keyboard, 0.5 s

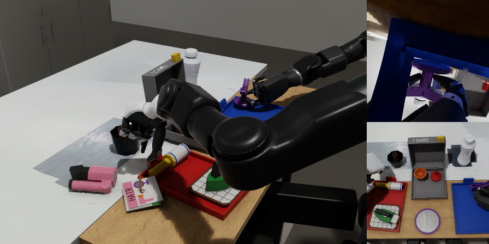R 198 538 1168, -91 26 32, -26 25 -93, 16, tips 21 73 204, 16 113 201, 3 68 134, -20 76 137, -43 84 138. L -85 516 788, -15 98 -11, -39 4 92, 38, tips 6 85 185, 10 143 182, 20 97 133, 42 104 129, 65 111 125. Camera 578, 0 48 88, 100 -1 0

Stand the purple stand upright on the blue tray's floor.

R> d1 f10 z19 thumb 0 -2 0 index 0 6 1 L> a31 f2 s7 k8 e13 j11 z10 thumb 0 -3 0 index 0 2 0
